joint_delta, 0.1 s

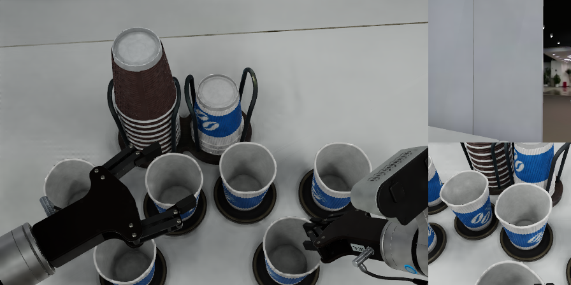R joints 5 106 -113 -108 -142 -61 180, 341 -91 98, 43 46 -78, 56 -81 -17, 5. L joints -3 -107 94 66 52 71 -68, 354 86 250, 46 -89 0, -89 -46 0, 63. Camera 110 57 782, 47 -4 -88, -8 -100 0

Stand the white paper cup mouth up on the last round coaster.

R497502498507501508495495 L500500500500500500500501
